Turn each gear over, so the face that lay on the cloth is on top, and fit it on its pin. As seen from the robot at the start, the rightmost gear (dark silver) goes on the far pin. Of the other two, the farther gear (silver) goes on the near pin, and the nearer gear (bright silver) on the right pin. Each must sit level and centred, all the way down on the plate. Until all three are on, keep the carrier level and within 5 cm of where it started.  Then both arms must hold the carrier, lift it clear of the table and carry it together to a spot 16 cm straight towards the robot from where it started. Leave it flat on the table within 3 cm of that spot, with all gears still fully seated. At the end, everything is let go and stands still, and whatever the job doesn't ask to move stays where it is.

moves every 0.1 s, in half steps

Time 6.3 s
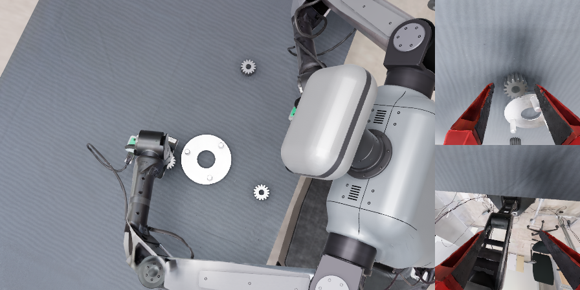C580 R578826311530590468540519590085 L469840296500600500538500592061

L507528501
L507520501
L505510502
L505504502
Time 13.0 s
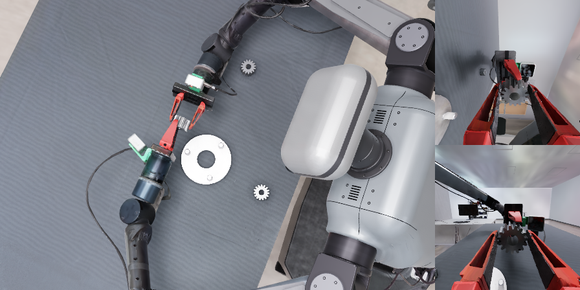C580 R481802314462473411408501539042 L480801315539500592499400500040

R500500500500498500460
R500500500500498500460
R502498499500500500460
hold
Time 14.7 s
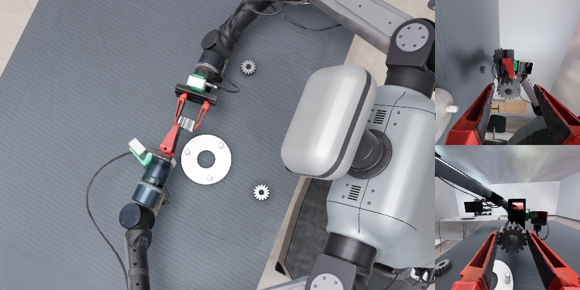C580 R485805314469483407405504531042 L482802310540505592500400505059

R514524488547474483490 L518528382456498518500
R510518472551474483490 L529524371450498525500
R507514465552478485490 L527524372449496528500
R508512462553480487490 L528522374449496528500
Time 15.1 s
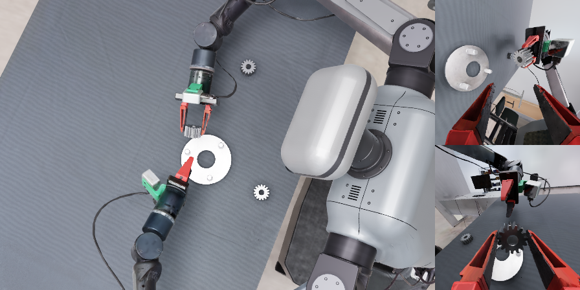C580 R489811310486522403402512517042 L490809287538542582514409540059

R507514460554482489490 L531520377451496527500
R506512461556488490490 L533520376451498527500
R507510458557492492490 L536520377450500525500
R508508458556496494490 L537522379448500526500
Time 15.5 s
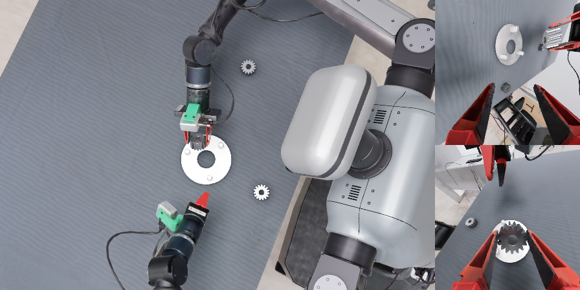C580 R492816305497560420403518517042 L498814264528575560528434569059

R508510456555498497490 L537522381448500526500
R509510453556502499490 L541520384449500523500
R507512449555506501490 L543520383449500523500
R509512442554510506490 L543522385449500523500
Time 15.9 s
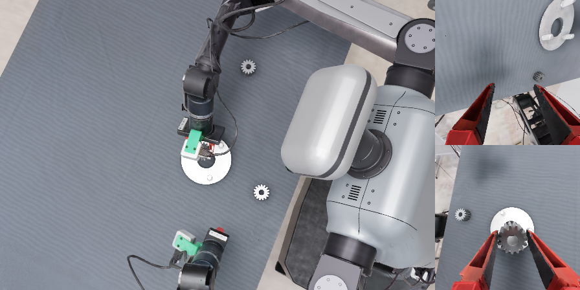C580 R494821300497588453406513530042 L505819241512595528537469588059

R512516439553512508490 L548524385450500521500
R514526434538508508490 L545522406457500516500
R514540429521504504490 L541518422466500512500
R513540447509502501490 L526512459483500505500
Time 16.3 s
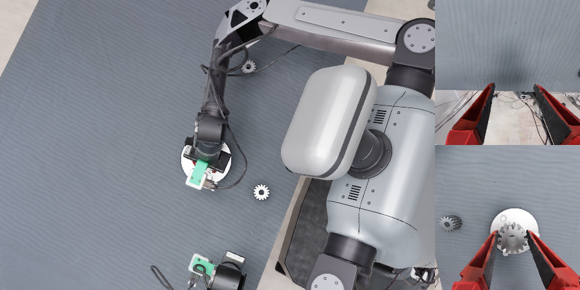C580 R497827290491597477408501538042 L511823223500600501538499592059

R504528464 L516506487
R496512480 L504502498
R494508490
R494506492
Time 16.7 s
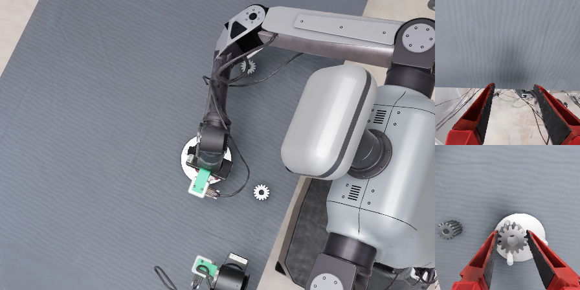C580 R498830288491597478408500538042 L512823222501600500538500592059

R495502493
R493500494
R493500494
R493500494
R496500495
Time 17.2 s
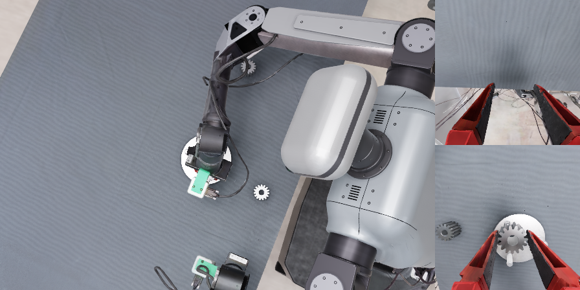C580 R497830287491597478408500538042 L512823222501600500538500592059

R498500496
hold
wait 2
R502504495
R507508491498500501490
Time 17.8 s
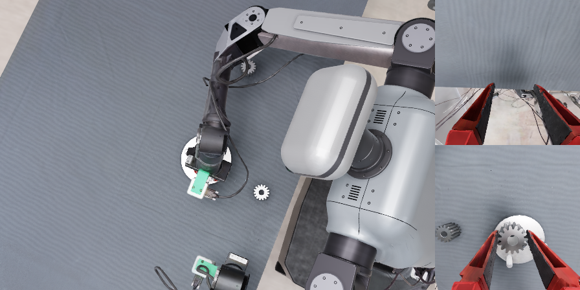C580 R497830287490597477408500538042 L512823222501600500538500592059

R510512492
R510516492
R507514495497500499490
R505512496
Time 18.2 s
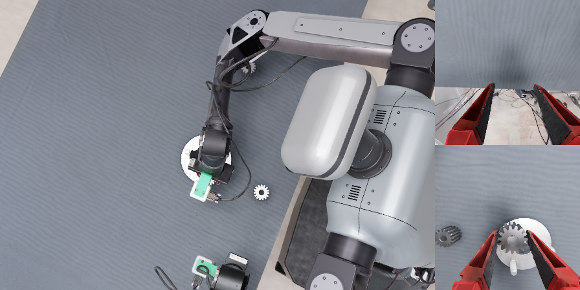C580 R499833285490597476408501539042 L512823222501600500538500592059

R500508500
R499510503
R501510502
R503510501
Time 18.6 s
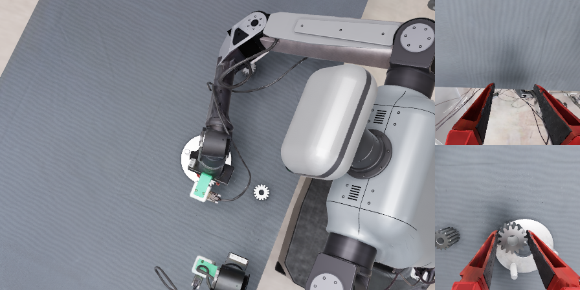C580 R499835285490597476408500539042 L512823222501600500538500592059

R504510498
R502510499
R500508500
R501508502
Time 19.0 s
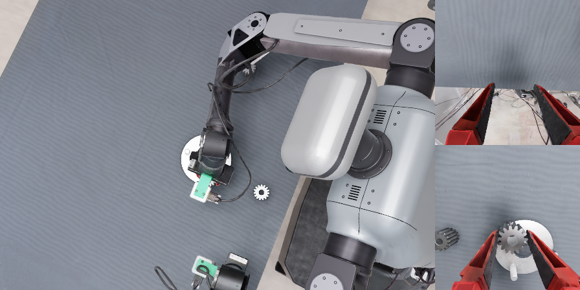C580 R498835284490596476408500538042 L512823222501600500538500592059

R503508501
R503508501
R503508501
R503508501
R503508501
R503508501
R506510504
R511510506
R511510506
R510510504
R510510504
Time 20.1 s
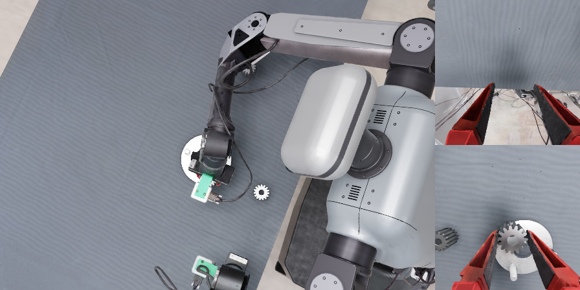C580 R499835284489596476407498538042 L512823222501600500538500592059

R510510504
R510510504
R510510504
R509510505
R509510505
R510510504
R510510504
R503494503
R497478503
R498468516
R493460529
R489456541
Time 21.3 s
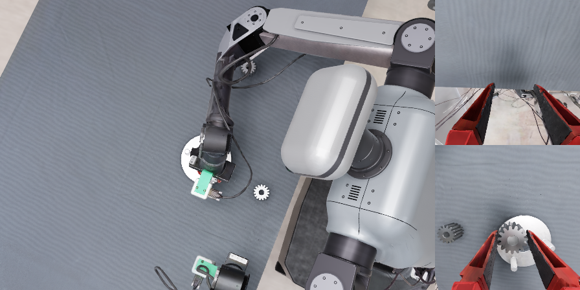C580 R499831287491597475408501538042 L512823222501600500538500592059

R490456543503500501490
R490468528
R490480513
R497498497
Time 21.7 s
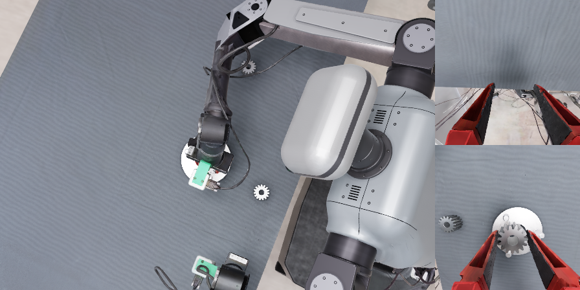C580 R498827292491597477408501539042 L512823222501600500538500592059

R500508489
R501512487
R502512484
R500506489
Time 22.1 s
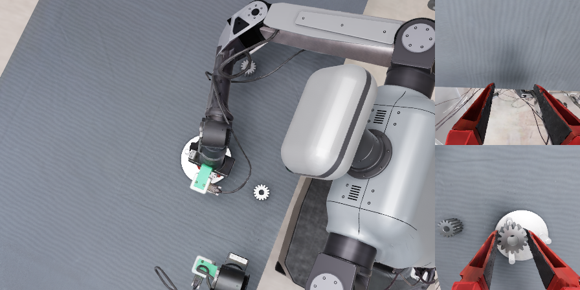C580 R499831289492597476408502539042 L512823222501600500538500592059

R496502491
R496498495
R497496497
R497494499
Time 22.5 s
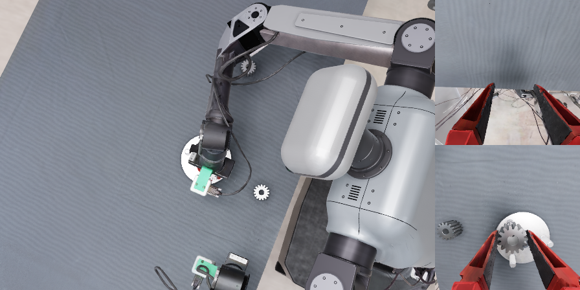C580 R499831288491597476408502539042 L512823222501600500538500592059

R496494500
R496494500
R496494500
R496494500
R496494500
R496496502
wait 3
R500502494
R500506489498500501490
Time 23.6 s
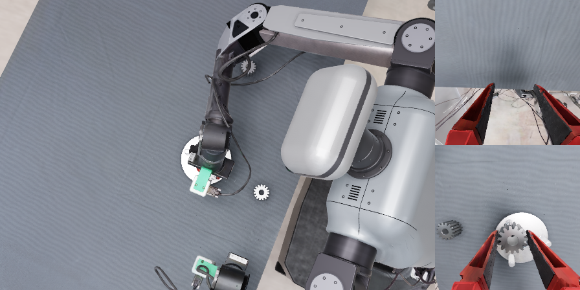C580 R499831288491597476408500539042 L512823222501600500538500592059

R501510487
R503514486
R504514488
R503514492
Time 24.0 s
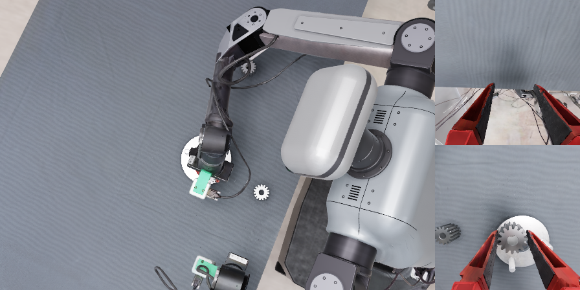C580 R498833286490597476408500539042 L512823222501600500538500592059

R504514494
R503514497
R504514494
R504514494
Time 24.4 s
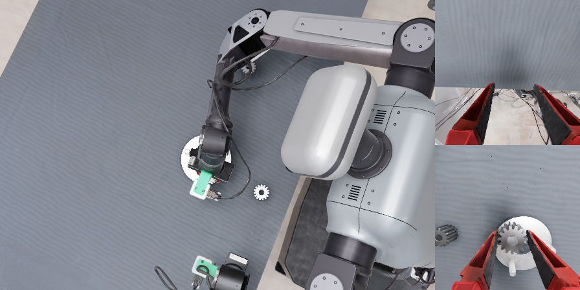C580 R498835286490597476408500539042 L512823222501600500538500592059

R506512493
R506510493
R504508494
R505506496
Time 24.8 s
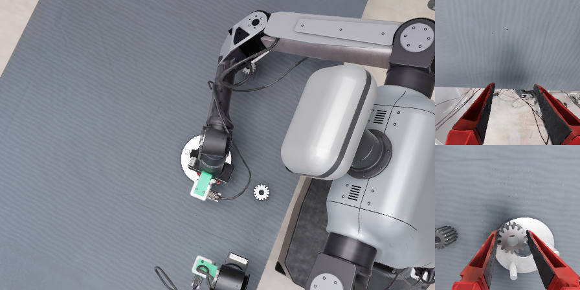C580 R499836286490597476408500539042 L512823222501600500538500592059

R503504497
R503504497
R503504497
R503504497
R503502497
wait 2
R502512499
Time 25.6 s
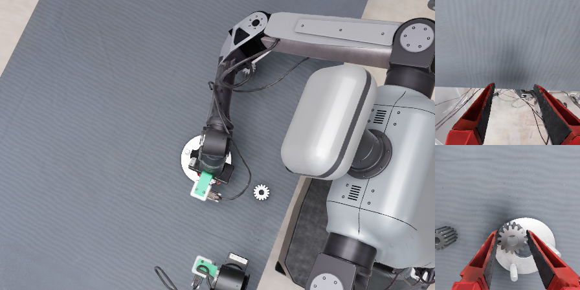C580 R499836286490597476408500539042 L512823222501600500538500592059

R500522500
R501524502
R499520503
R499514503
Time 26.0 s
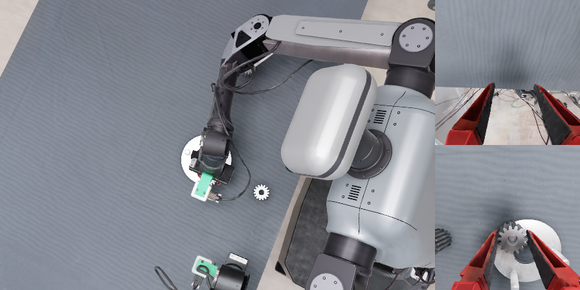C580 R499840285491596475408501538042 L512823222501600500538500592059

R499510503
R499506503
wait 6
R499502503
R499504503
R501504502
hold
hold
hold
hold
hold
R501502502500500500519
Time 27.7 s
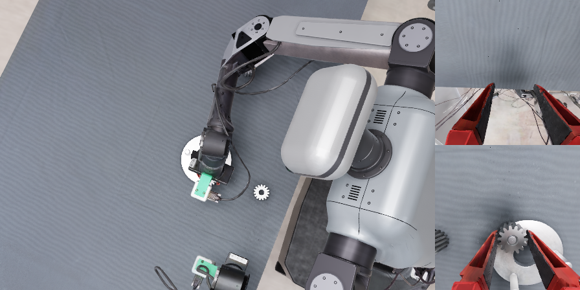C580 R499841285490596475408500538042 L512823222501600500538500592059

R501502502500500500519
R500502500500500500516
hold
hold
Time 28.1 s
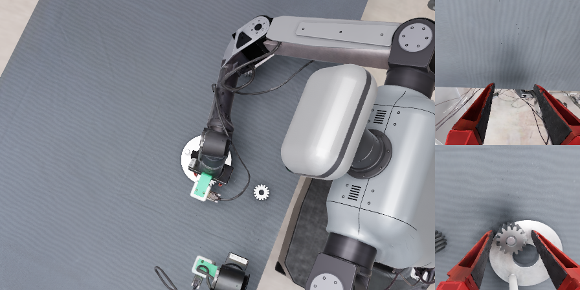C580 R498842286490596476408500538058 L512823222501600500538500592059

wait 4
R500472500
R501444502
R491424525483492501500
R486420551465486499500
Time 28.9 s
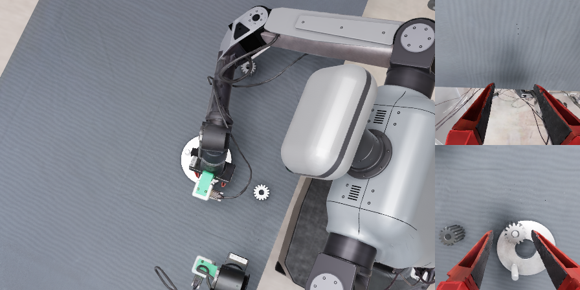C580 R500831285494594465406506532058 L512823222501600500538500592059

R479442585456488499500 L507500517502514499500
R476458594454490498500 L513500531504528500500
R481470590450496499500 L521502556506546500500
R479474585449500502500 L526504569508554499500
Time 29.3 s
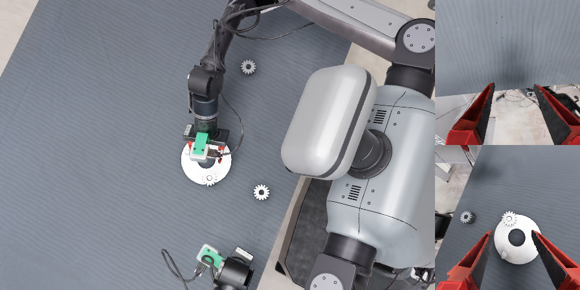C580 R497821298500575434402514516058 L514823228500600501556499583059

R480476584450504504500 L529504581510560498500
R485478578448506504500 L531502580512560497500
R487480573448510506500 L531502580512560497500
R486482571448514506500 L530502578511558500500
